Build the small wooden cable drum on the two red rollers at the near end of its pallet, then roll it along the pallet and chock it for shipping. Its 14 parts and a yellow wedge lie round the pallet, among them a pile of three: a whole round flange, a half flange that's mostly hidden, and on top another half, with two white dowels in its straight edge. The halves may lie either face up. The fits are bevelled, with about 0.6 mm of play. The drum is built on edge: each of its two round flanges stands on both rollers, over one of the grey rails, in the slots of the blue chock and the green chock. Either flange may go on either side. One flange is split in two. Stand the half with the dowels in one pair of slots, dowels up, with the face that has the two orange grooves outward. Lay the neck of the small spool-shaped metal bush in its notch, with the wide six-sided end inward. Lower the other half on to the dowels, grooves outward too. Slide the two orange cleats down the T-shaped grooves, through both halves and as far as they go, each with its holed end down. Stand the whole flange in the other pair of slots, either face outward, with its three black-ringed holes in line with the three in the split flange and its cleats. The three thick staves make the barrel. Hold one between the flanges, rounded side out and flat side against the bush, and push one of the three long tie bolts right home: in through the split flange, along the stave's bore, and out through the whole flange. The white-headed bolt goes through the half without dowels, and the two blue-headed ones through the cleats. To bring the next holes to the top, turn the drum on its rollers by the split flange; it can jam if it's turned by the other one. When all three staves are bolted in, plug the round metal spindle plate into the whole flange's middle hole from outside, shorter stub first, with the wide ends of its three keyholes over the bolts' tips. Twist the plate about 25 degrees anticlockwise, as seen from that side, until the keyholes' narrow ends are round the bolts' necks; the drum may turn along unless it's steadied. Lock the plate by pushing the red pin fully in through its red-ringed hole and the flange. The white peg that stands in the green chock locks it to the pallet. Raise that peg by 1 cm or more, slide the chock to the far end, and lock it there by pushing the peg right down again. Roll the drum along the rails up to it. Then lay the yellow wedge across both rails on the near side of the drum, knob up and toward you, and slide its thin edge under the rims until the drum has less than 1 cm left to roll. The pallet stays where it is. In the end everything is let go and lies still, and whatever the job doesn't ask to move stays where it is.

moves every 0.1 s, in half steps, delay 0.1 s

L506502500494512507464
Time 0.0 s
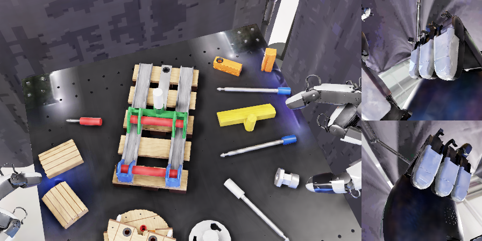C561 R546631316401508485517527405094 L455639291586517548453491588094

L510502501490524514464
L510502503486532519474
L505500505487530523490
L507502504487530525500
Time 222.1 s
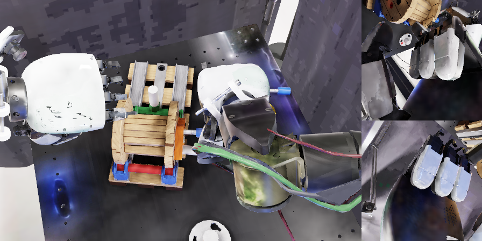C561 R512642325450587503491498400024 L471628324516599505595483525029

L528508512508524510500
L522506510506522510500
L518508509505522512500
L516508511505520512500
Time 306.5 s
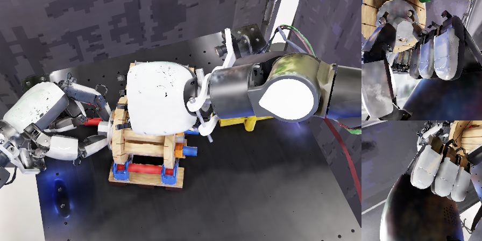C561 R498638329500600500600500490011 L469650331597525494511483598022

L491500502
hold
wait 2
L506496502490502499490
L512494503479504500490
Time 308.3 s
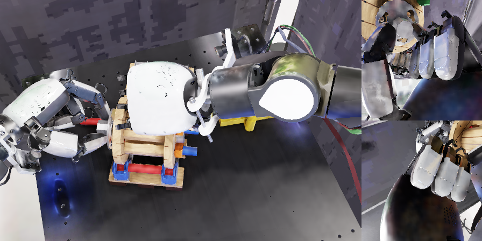C561 R498638329500600500600500490011 L470649332596528493510491599022

L519500499
L519500499
L519500499
L517500498
L517500498
L517500498
L517500498
L517500498
L517498498
L517500498
L517500498
L509500498
L502500499
L498502499
L492502500
L492502500502500501490
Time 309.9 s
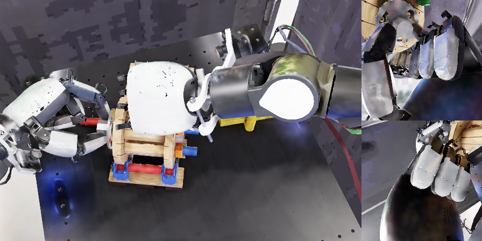C561 R498638329500600500600500490011 L470649332596526491511492599022

L487500501
L482500499500500500490
L482500499
L484502500
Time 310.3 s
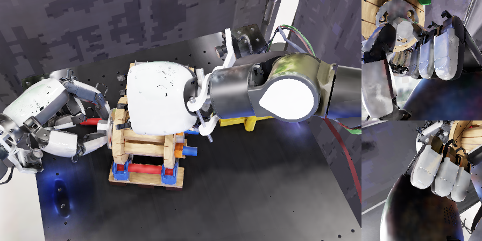C561 R498638329500600500600500490011 L470649331597524490513491599022

L481502501
L481502501
L481502501
L481502501
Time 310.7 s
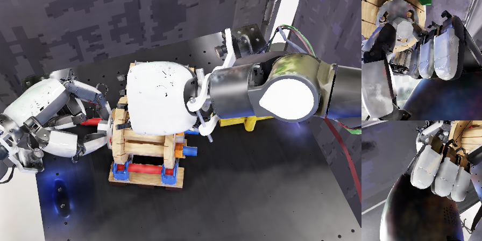C561 R498638329500600500600500490011 L470649332597524490513491599022

L484502500
L490500499
L492500500
L494498500
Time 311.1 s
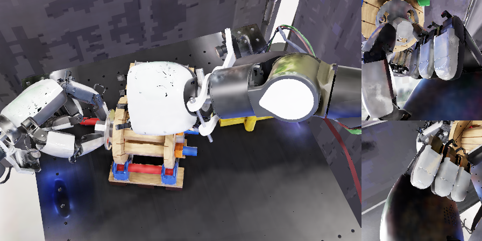C561 R498638329500600500600500490011 L468649332596525491512491599022

hold
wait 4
L506498502509500498490
L510498501518500497490
L515498498511500497490
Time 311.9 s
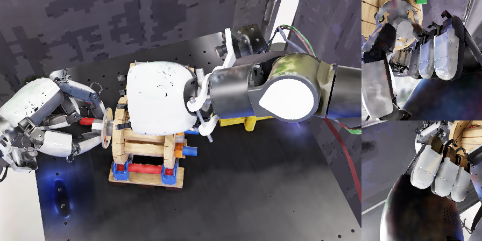C561 R498638329500600500600500490011 L468648332596526493511485598022

L519502497
L519500497503502497490
L517498498509502496490
L515498498507502496490
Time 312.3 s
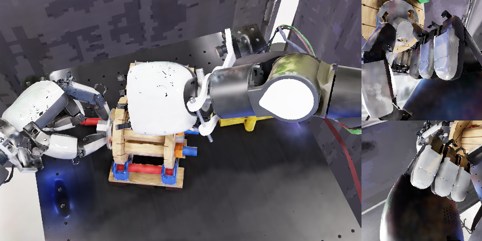C561 R498638329500600500600500490011 L470649332596526494511481597022

L519500499499500498490
L523500498494502498490
L521498498
L521500500
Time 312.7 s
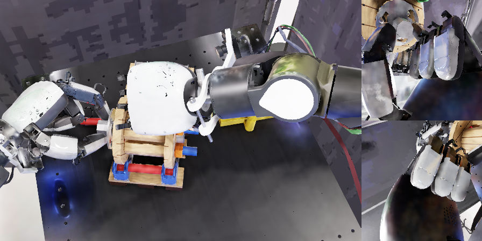C561 R498638329500600500600500490011 L470649332596527495510482598022

L521500500
L521500500
L521500500
L521500500
L521500500
L519500499
L517500498
L517500498
L517500498
L517500498
L517500498
L517500498
L519500499
L519500499
L517500498
L509500498
L502502499
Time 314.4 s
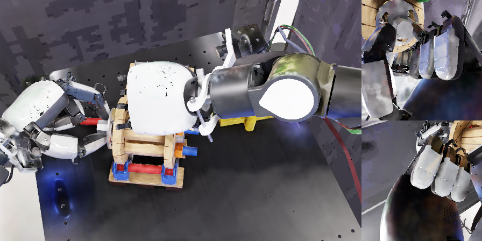C561 R498638329500600500600500490011 L470649332596527494511483598022

L498502499
L494502500500500500490
L492502500
L487500501
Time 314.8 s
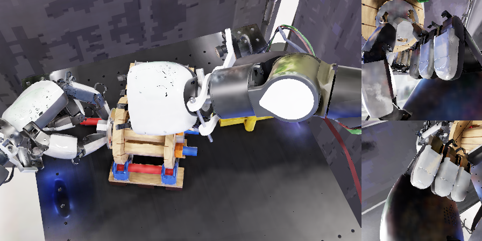C561 R498638329500600500600500490011 L470649332597525493511483598022

L481502501500500500490
L482502499
L484502500
L483500502
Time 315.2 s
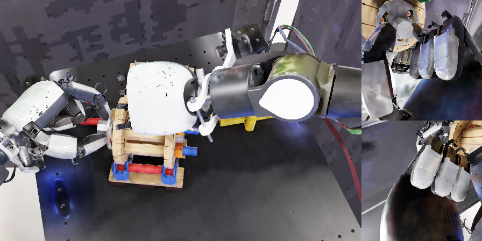C561 R498638329500600500600500490011 L470649331597523492513483598022

L481500501
L481500501
L483500502
L485502500
L487500501
L489500501
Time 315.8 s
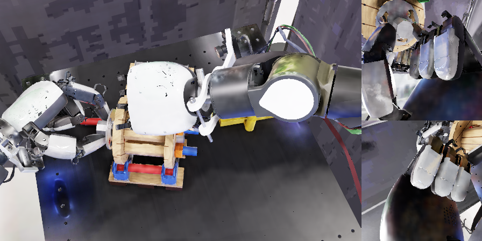C561 R498638329500600500600500490011 L469649331597524492512483598022

L494500500
hold
hold
hold
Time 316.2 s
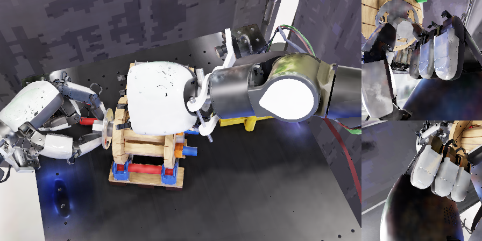C561 R498638329500600500600500490011 L468649332597525493512483598022

L507498498487498503490
L512496495474496503490
L512492495479498502490
L507492498489500503490
L513498497502500501490
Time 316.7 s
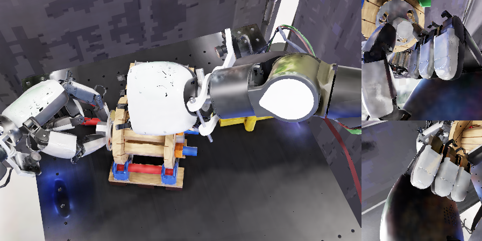C561 R498638329500600500600500490011 L470649331596525491510496599022

L518502497511500499490
L514498495507500496490
L515498498499502498490
L517500498494502500490
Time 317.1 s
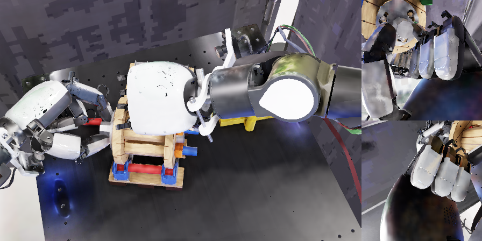C561 R498638329500600500600500490011 L471649331596526493510492599022

L515500500
L507500498
L505500497
L505500497
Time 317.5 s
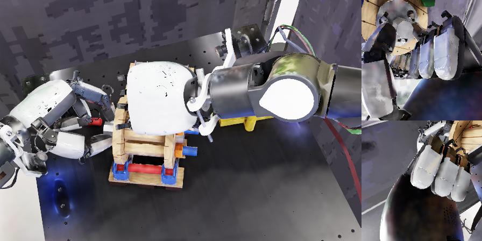C561 R498638329500600500600500490011 L472649331596526492510494599022

L507500498
L507500498
L504500499
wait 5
L499500502485498500490
L499500504468498502490
